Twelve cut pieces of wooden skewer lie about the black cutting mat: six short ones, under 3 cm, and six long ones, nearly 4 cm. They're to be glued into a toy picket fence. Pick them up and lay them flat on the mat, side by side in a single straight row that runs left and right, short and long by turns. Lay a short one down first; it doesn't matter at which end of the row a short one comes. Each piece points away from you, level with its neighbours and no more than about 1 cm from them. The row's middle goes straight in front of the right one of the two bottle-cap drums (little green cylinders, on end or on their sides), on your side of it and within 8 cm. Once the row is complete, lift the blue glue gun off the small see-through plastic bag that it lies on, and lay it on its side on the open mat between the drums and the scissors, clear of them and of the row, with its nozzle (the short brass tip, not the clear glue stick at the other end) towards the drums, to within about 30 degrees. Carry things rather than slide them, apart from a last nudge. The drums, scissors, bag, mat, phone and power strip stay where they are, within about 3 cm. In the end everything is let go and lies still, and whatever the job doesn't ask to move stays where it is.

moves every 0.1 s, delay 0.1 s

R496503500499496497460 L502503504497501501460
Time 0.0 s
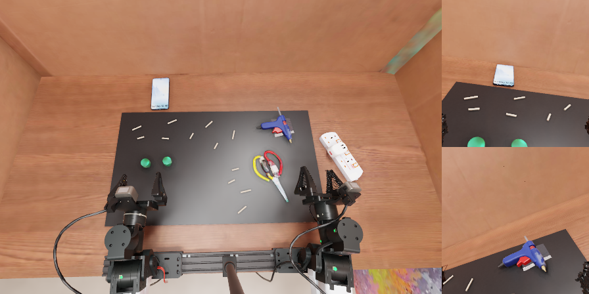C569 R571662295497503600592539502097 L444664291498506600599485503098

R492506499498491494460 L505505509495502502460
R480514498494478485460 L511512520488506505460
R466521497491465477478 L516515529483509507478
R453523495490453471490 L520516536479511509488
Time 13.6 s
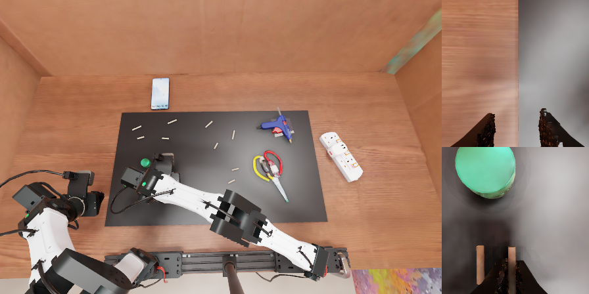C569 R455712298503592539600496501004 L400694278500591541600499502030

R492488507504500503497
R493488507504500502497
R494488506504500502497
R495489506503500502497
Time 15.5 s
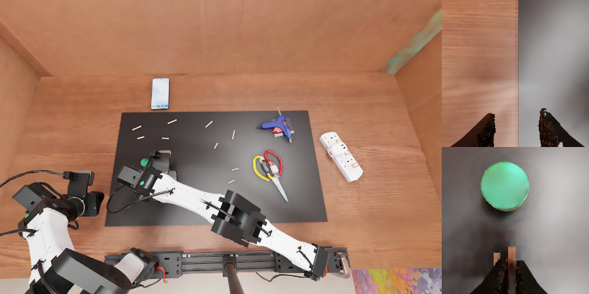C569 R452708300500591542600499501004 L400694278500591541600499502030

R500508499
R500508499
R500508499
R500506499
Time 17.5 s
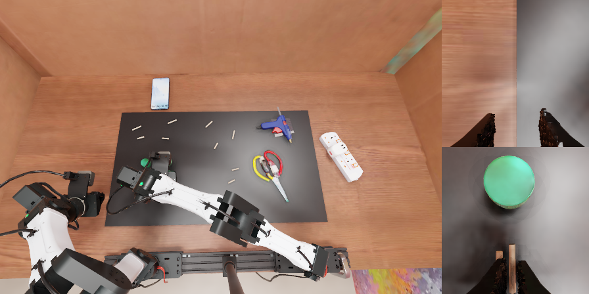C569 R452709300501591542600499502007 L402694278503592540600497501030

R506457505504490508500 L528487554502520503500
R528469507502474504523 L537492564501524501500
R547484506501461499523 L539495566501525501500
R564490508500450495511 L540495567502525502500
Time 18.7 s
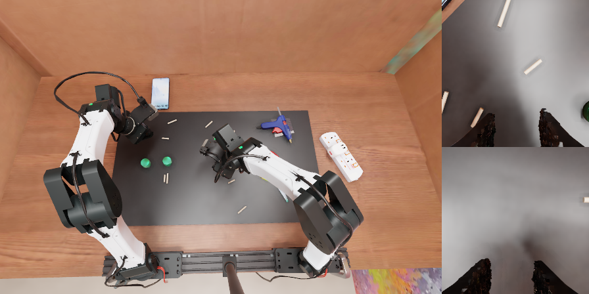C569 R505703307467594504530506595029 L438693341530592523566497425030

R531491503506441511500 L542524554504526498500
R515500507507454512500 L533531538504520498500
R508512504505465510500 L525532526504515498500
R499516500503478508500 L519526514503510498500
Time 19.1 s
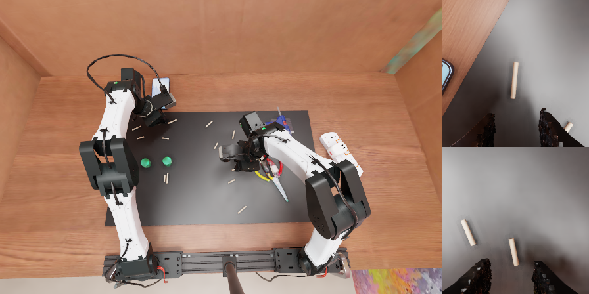C569 R516705308464593490484504599029 L447704354535592516550497413030

R492516499502486507500 L517521510503507498500
R490513499500493507500 L516515509504505498500
R492513496498496506500 L516513506503504498500
R495511493497498505500 L515512502501503498500
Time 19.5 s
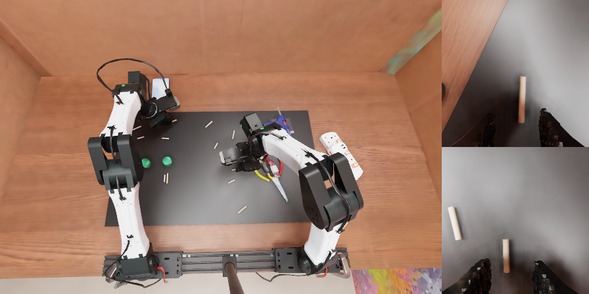C569 R515710309463592489475501597029 L448709357535592519547500412030

R496509492497498505500 L514514498499503498500
R496505493497498504500 L513513497498503498500
R495503493496498504500 L512511497498503498500
R495502493496499504500 L512509497499503498500
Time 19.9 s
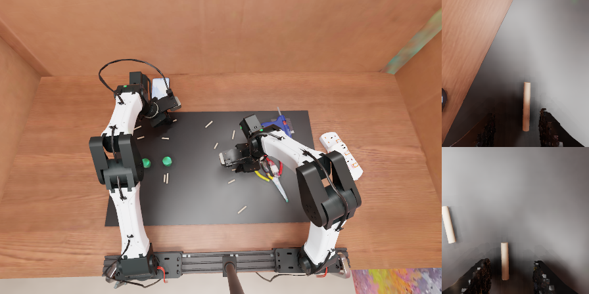C569 R515711309463592489474501597029 L449710357535592518546500411030

R495501494497499505500 L512507498499503498500
R495500494497499505500 L512506498500503498500
R495500494497499505500 L512506498500503498500
R496500495497499504500 L511505498499502498500
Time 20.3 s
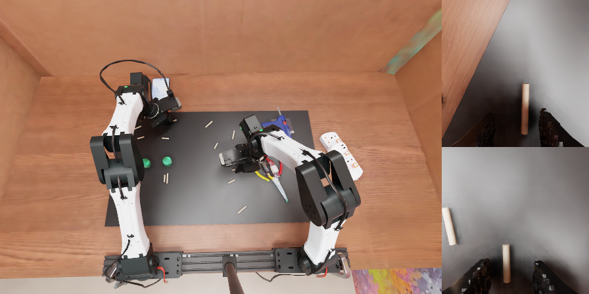C569 R514711308462592488474502597029 L450711357536592518545500411030

R498501496498499503500 L507503499
R500501498 L503502500
hold
hold
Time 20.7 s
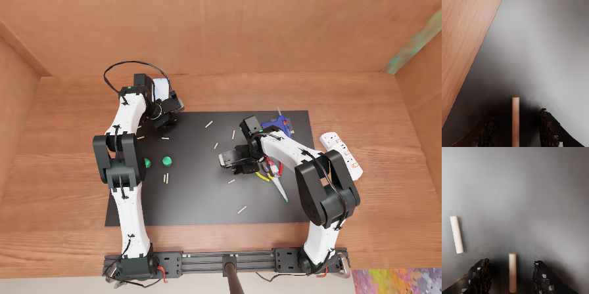C569 R513712307459590486472503596029 L452712357537591517544498410030

hold
hold
L499500501500500500470
L499500500500500500470
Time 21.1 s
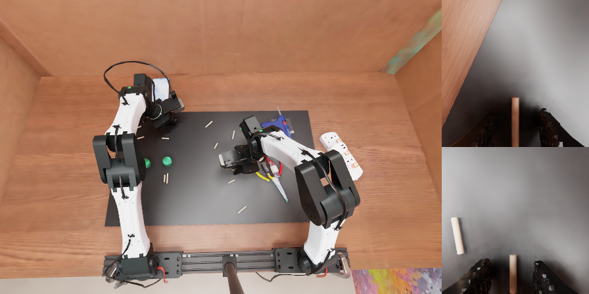C569 R513712307459590486472503596029 L452712357538591516544498410010

L498501501501500501490
L498501501
L498501501
L498501500
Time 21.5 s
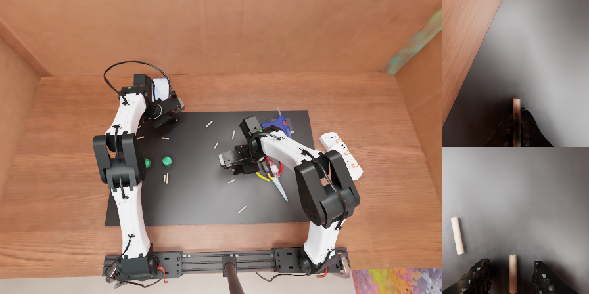C569 R513712307459590486472503596029 L452712357538591517544498410004

L497477505505500501497
L497452510511500502497
L496440502510496502497
L495428494509492502497
L493434474507480501497
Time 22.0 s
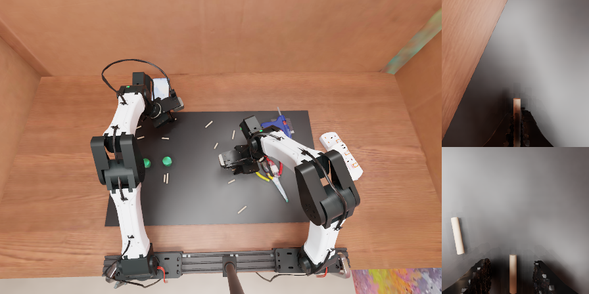C569 R513712307459590486472503596029 L452702355537590523547503412004

L490449455504470500497
L488467437499462499497
L486478433497457498497
L484484432497454498497
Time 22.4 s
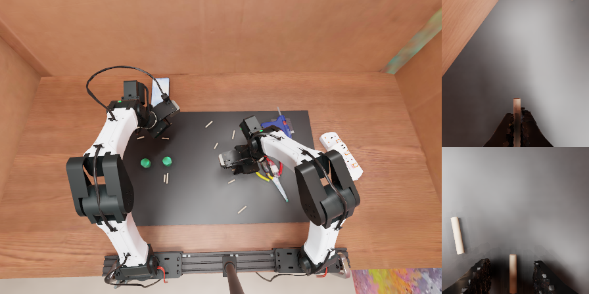C569 R513712307459590486472503596029 L451695338529590533569505428004

L483486432497453498497
L482487433498452498497
L483489435499452498497
L485503443500457499497
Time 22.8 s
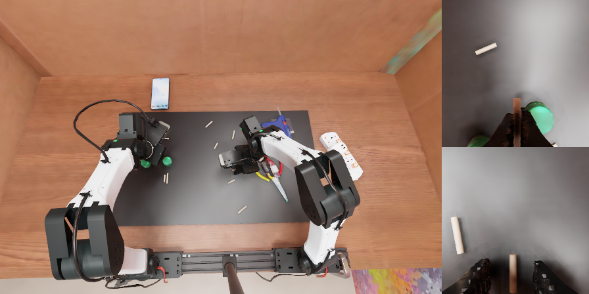C569 R513712307459590486472503596029 L447694314514592538593501464004

L485515451501461499497
L487525464500469500497
L489527474500476500497
L495521488501484501497
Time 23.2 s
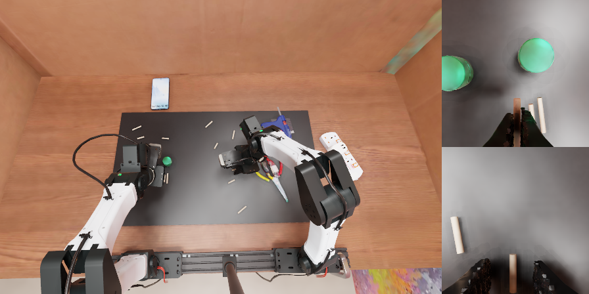C569 R514712307459590486472503596029 L445703300503592539600499494004

L500517494502490501497
L503513498501494501497
L503513496500495501497
L501508497500496502497
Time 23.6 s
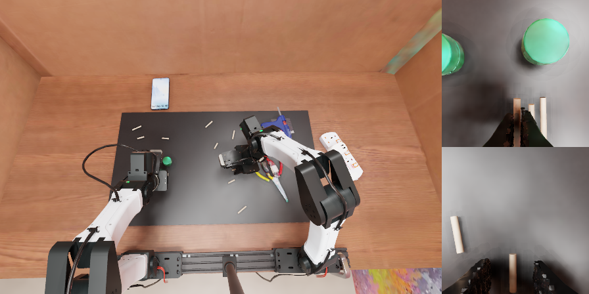C569 R514712307459590486472503596029 L447709299501592540600499499004

L500505498500496502497
L498502499501497502497
L497500499501497501497
L497499498501497501497
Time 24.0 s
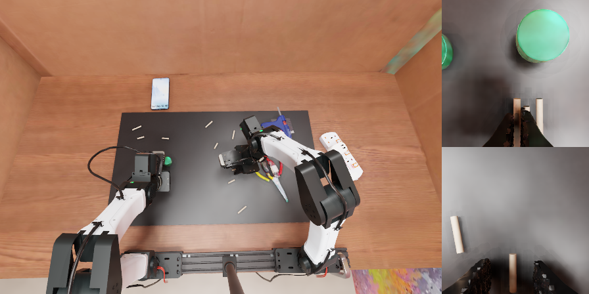C569 R514712307459590486472503596029 L447710299500592540600499500004

L497498499501497501497
L497498499501497502497
L497498499
L498498500
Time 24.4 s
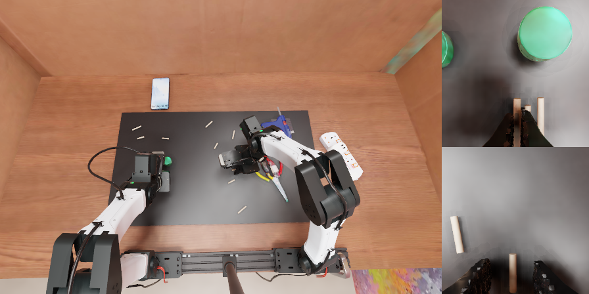C569 R514712307459590486472503596029 L447711299499592540600500502004

L498497500
L499496502
L500496502
L500497502
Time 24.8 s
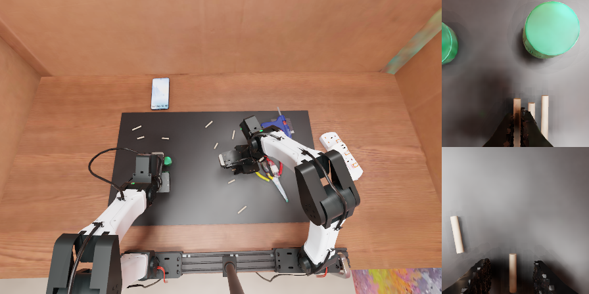C569 R514712307459590486472503596029 L447710299498592540600501503004

L500498501
hold
hold
hold
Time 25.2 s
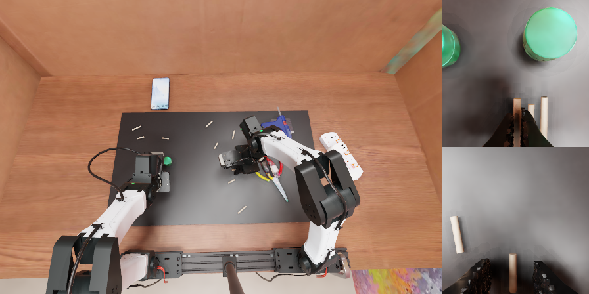C569 R514712307459590486472503596029 L447710299498591541600501503004

hold
R499501500
R499502500
R499502500500500500471 L500500500500501499514
R500501499500500500471 L500500500500501499506
R500501499500500499492
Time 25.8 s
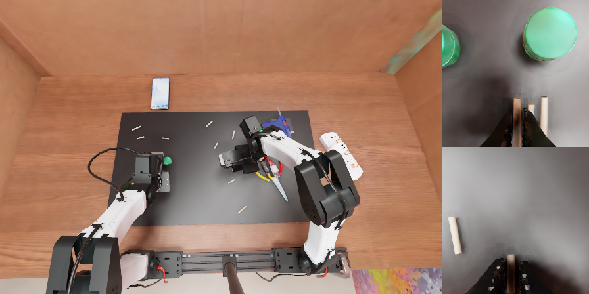C569 R513712307459590486472502596004 L447710299498591541600501503012

hold
hold
hold
hold
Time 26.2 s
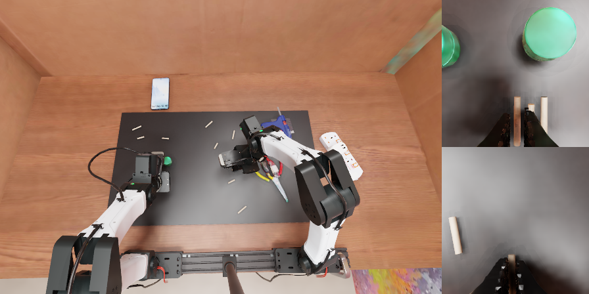C569 R513712307459590486472502596004 L447710299498591541600502503009

R498477507507500502497 L501478508508500499500
R495452514514501506497 L502457516517500499500
R489450513513506505497 L494453511514500499500
R482453510511511506497 L485464498505500499500
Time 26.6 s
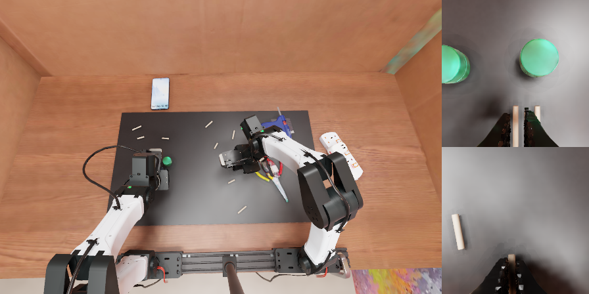C569 R513705310457590494474494596004 L447699302498584554600500502009

R468472500503526504497 L464482483497500500522
R457484490498539503497 L449485482498501500522
R449486487495550503497 L439488477498503500512
R449484488494558504497 L438490474498506500500
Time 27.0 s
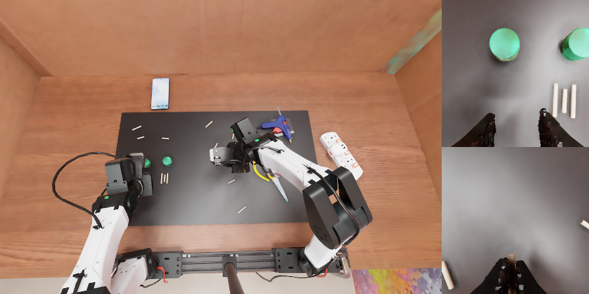C569 R500702308457590509499489599004 L430697292496589546599500510030

R450484493494563505497 L438489475499509501500
R452484495495566505497 L437489476499511501500
R450483500496567505497 L444492480498512501500
R447483504498568506497 L450494482499512501500
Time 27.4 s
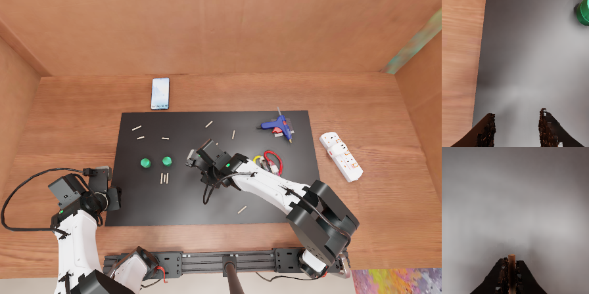C569 R483702302469591525552494585004 L408696280497591541599498512030

R447485505500568507497 L465493490501511502500
R446484504502568508497 L475494495501509502500
R449484505504562509497 L487495501501507500500
R453485506505556510497 L492496503501504499500
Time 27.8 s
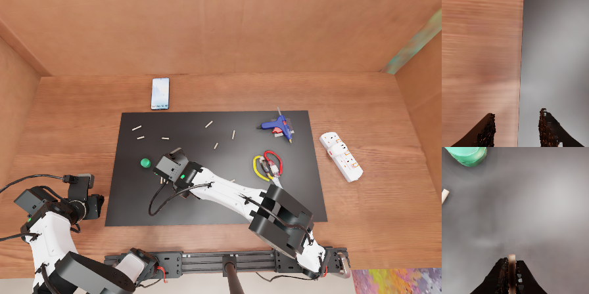C569 R468703298493593535591492541004 L399695276498592540600500504030

R465493507506543510497 L496497504501503499500
R473502508506532510497 L497496504
R481507506505520508497 L497496504
R484508504504512505497 L497496504
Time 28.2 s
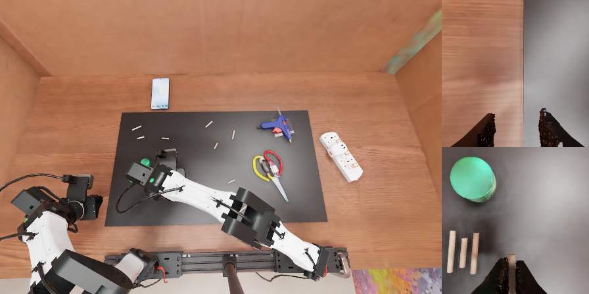C569 R460707299502592539600495507004 L399695276499592540600501502030

R484504502504506504497 L497498503
R483500502504503504497 L498499501
R485496502504502504497
R485493503503501504497
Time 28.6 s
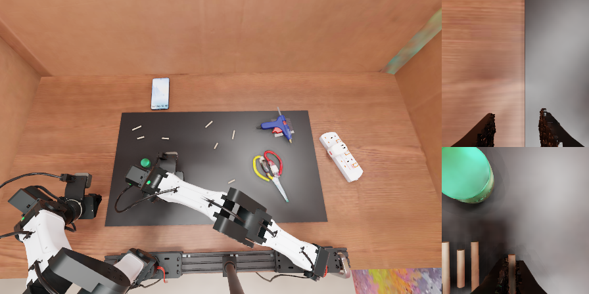C569 R458712299504592539600495502004 L398695276500591541600499502030

R487491503503501504497
R489490502503500503497
R490490502503500503497
R490490502503500503497
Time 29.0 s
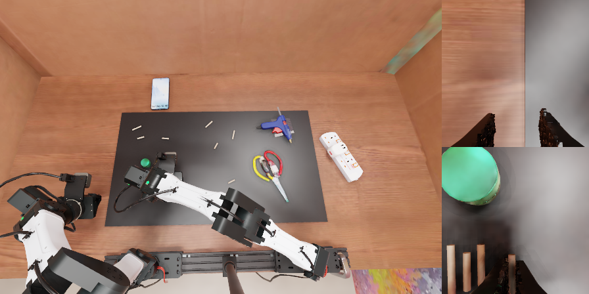C569 R457712300503592540600496501004 L398695276500591541600499502030

R490490502503500503497
R493492501502500502497
R496494501
R499497500
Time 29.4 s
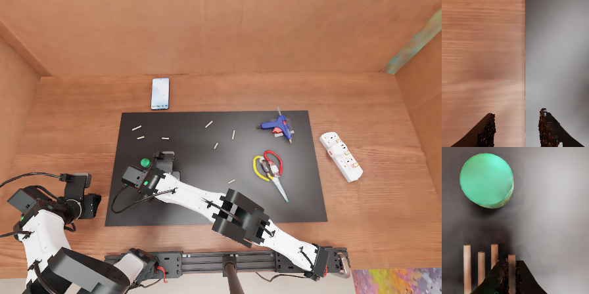C569 R455710300501591541600498502004 L398695276500591541600499502030

hold
hold
hold
hold
